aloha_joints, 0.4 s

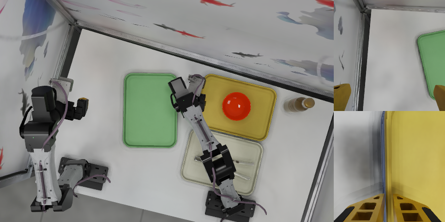R joints 38 132 104 -61 24 37, 392 -88 34, 26 -30 -92, -2 -95 31, 8. L joints 14 76 97 -83 7 12, 275 355 321, 49 0 -87, 0 -100 0, 94. Camera 255 1 1543, 4 2 -100, 22 -98 -1
[0.237, 1.325, 1.698, -1.446, 0.129, 0.210, 1.00, 0.660, 2.311, 1.815, -1.062, 0.414, 0.641, 0.08]

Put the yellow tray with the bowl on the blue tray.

[0.223, 1.322, 1.676, -1.438, 0.123, 0.188, 0.57, 0.662, 2.315, 1.818, -1.062, 0.413, 0.643, 0.33]
